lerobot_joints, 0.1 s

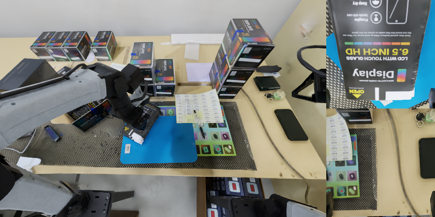R joints -14 78 97 -84 -6 -12, 274 -358 297, 44 1 -90, -1 -100 -1, 98. L joints -28 101 77 -65 3 0, 280 152 90, -2 -6 -100, -47 -88 6, 97. Camera 61 11 560, 52 4 -85, 4 -100 -2
{"right_j1.pos": -14.0, "right_j2.pos": 77.8, "right_j3.pos": 97.4, "right_j4.pos": -84.3, "right_j5.pos": -6.4, "right_j6.pos": -11.9, "right_grip.pos": 100, "left_j1.pos": -27.8, "left_j2.pos": 101.0, "left_j3.pos": 76.9, "left_j4.pos": -65.2, "left_j5.pos": 3.5, "left_j6.pos": 0.4, "left_grip.pos": 99}

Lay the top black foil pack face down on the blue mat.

{"right_j1.pos": -14.0, "right_j2.pos": 77.8, "right_j3.pos": 97.4, "right_j4.pos": -84.3, "right_j5.pos": -6.4, "right_j6.pos": -11.9, "right_grip.pos": 100, "left_j1.pos": -27.5, "left_j2.pos": 101.5, "left_j3.pos": 76.4, "left_j4.pos": -64.6, "left_j5.pos": 3.7, "left_j6.pos": 0.6, "left_grip.pos": 100}
